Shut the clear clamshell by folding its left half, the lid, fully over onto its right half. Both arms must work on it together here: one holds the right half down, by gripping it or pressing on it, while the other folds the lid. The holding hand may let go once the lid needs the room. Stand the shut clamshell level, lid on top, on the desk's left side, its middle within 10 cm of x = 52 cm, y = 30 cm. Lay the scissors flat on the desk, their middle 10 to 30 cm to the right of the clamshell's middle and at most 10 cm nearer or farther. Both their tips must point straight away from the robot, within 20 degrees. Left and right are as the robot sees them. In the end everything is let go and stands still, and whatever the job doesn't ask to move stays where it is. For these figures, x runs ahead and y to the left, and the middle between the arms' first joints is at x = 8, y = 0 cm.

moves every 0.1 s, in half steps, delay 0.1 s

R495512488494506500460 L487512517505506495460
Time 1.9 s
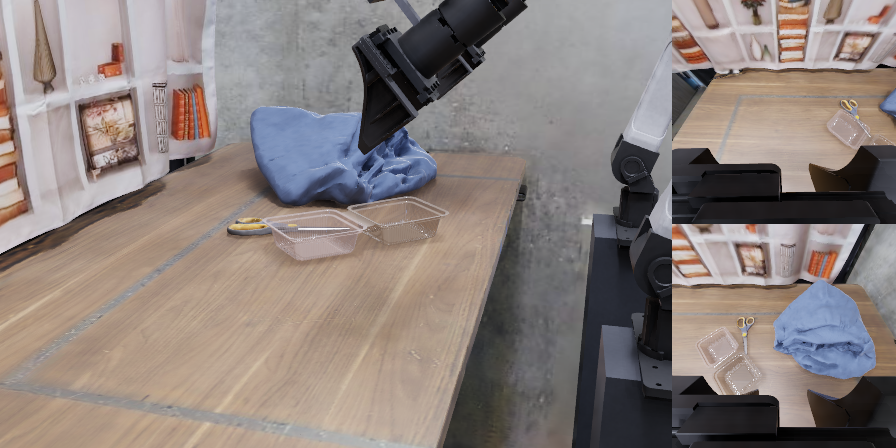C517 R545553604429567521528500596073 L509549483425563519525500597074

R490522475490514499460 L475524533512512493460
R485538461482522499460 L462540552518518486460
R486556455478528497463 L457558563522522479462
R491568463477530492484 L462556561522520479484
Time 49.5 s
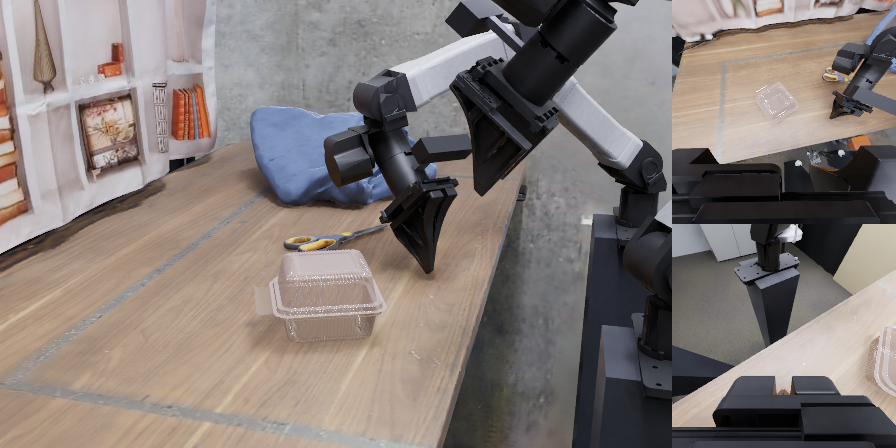C517 R532603519540571442422494438000 L541557464443577530546499589073

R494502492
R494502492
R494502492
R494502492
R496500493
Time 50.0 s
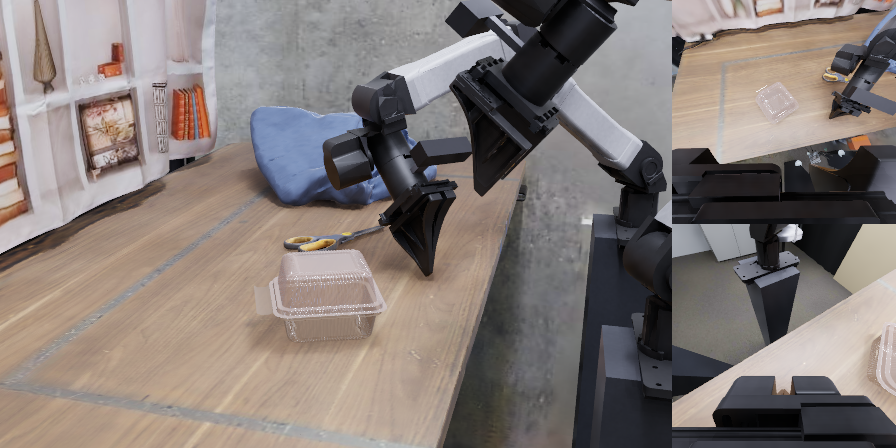C517 R532604519540571442422494438000 L541557464443577530546499589073

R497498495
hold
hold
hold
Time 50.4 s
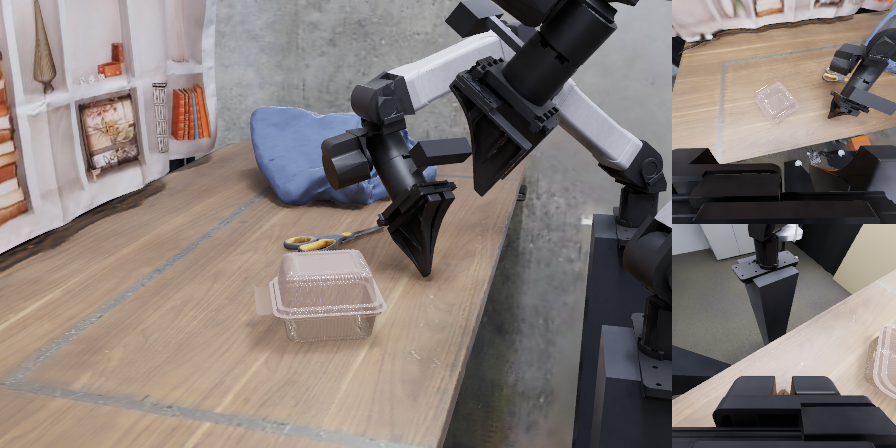C517 R531604518540571442422493438000 L541557464443577530546499589073

hold
R497492503500510498540
R492486508502518499540
R486474515505532495540
R488460524506544493528
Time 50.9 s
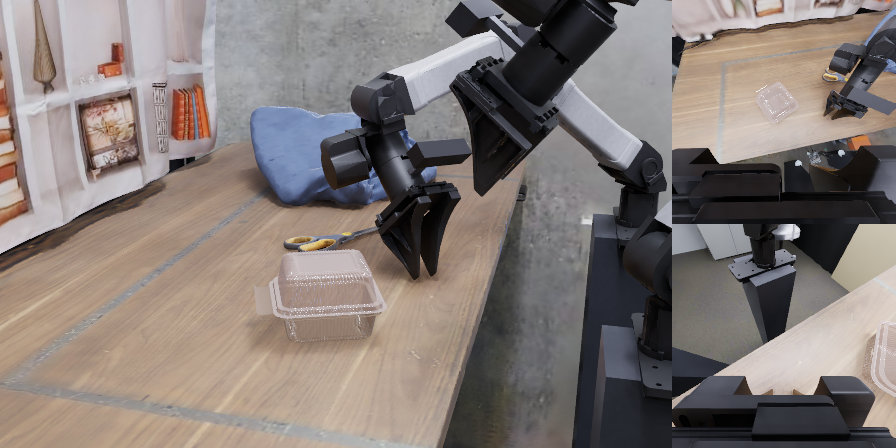C517 R530604518538572441420493440039 L541557464443577530546499589073

R486448532508552492511
R482440539509556490505
R478444546509558490500
R477454550511558490500
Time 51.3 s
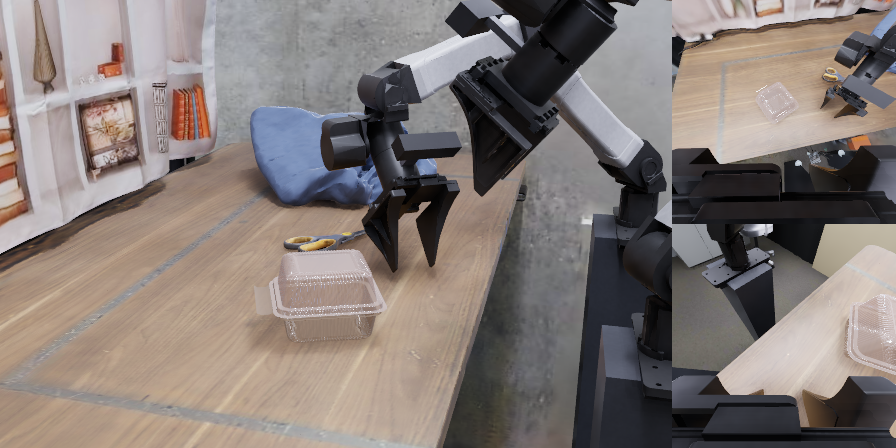C517 R526601520525573437409496459058 L541557464443577530546499589073

R479464552511558488500
R476470556511558488500
R475472558511558488500
R475472558511560488500
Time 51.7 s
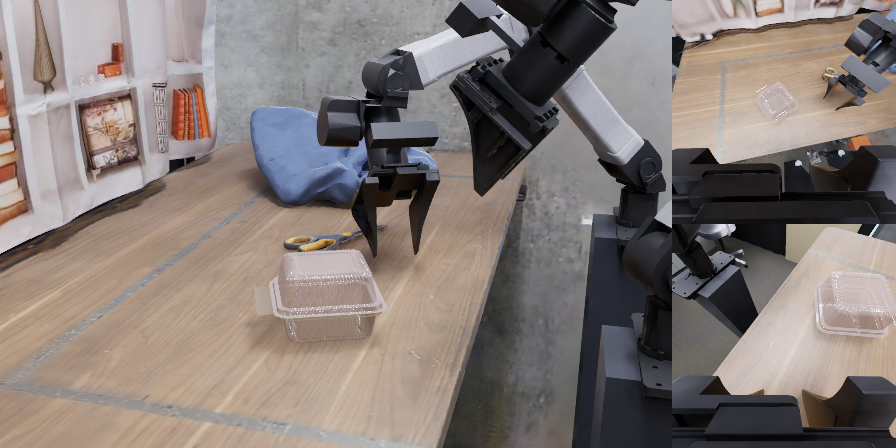C517 R520598525510575435401499484057 L541557464443577530546499589073

R475470558511560490500
R475468558511560490500
R475470558511558490500
R473472559510560492500
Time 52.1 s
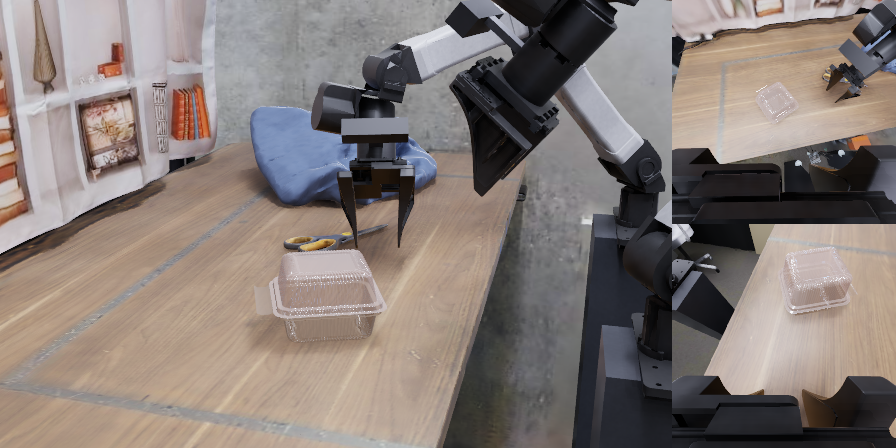C517 R514597531496578438401503510057 L541557464443577530546499589073

R469472558512560495500
R469472558512560495500
R469472558510560494500
R463470559509560498500
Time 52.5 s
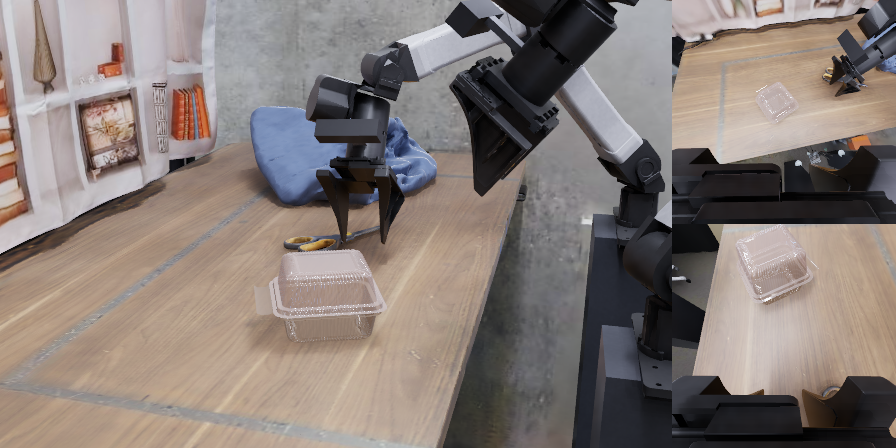C517 R509598538485582446407506536057 L541557464443577530546499589073

R456470559508560500500
R452470558510560502500
R449476555510560502500
R451486556510560501500
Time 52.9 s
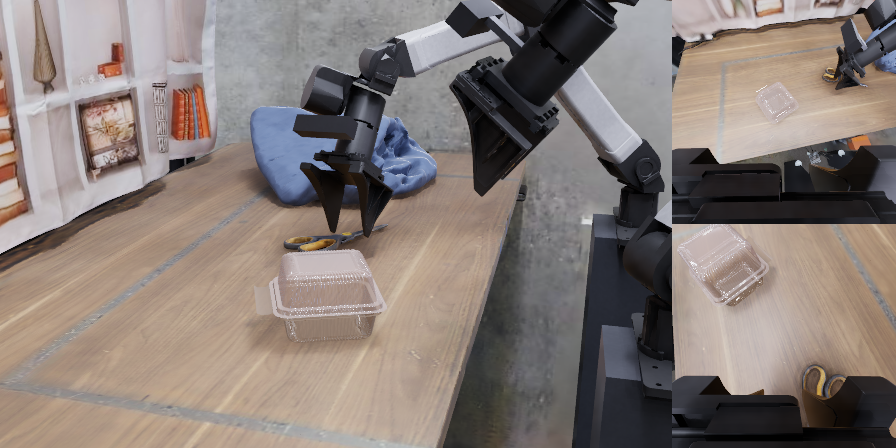C517 R504596544473585456419505559057 L541557464443577530546499589073

R452500558509560496500
R459512558510558494500
R471512548507546496500
R479510544505542495500
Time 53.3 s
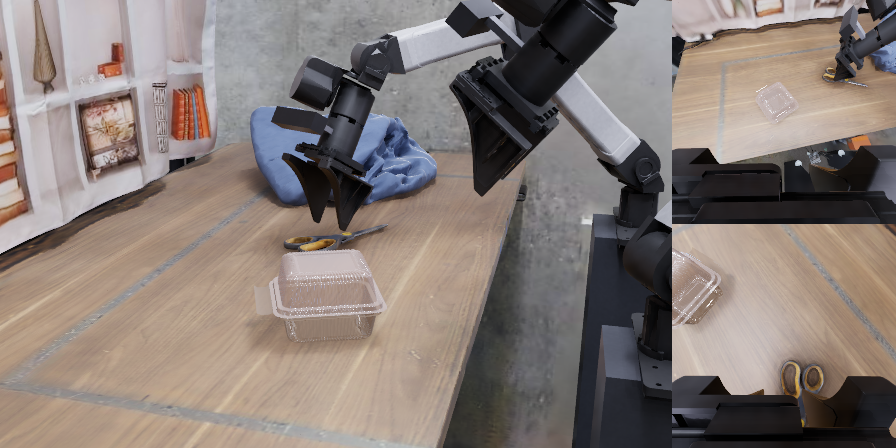C517 R497595550463587468437502577057 L541557464443577530546499589073

R478504540505536497500
R476502537504534499500
R480502538504532499500
R486502532502526499500
